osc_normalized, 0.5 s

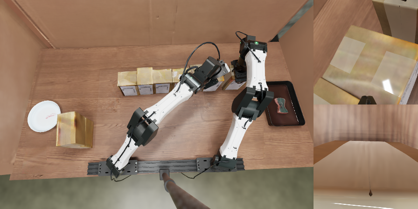R 457 -412 108, -1 -24 -97, -100 -1 1, 78. L 423 -229 206, 52 -58 -63, -85 -44 -30, 0. Camera 34 43 908, 32 0 -95, -3 -100 -1

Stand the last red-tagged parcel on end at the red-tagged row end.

[-0.011, 0.003, -0.053, 0.004, 0.016, 0.000, -1.00, 0.149, -0.167, -0.149, 0.000, 0.005, 0.000, 1.00]
